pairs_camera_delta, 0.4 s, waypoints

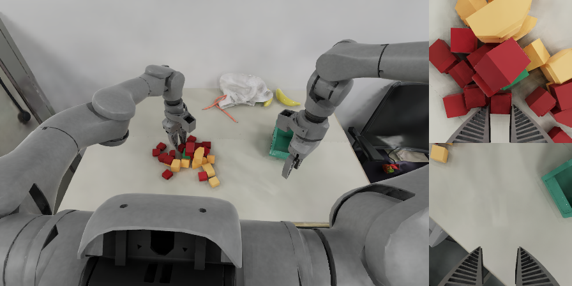R 256 90 822, -3 68 74, 74 -48 47, 51. L -154 7 1070, -2 66 75, -65 56 -51, 30. Camera 821, 3 -67 -74

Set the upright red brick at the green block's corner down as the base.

R: position x=+0 y=+0 z=+0 rotation rx=+0.1 ry=+0.0 rz=+0.0 grip=+1 | L: position x=-2 y=-1 z=-4 rotation rx=-0.6 ry=-0.1 rz=+0.8 grip=-30
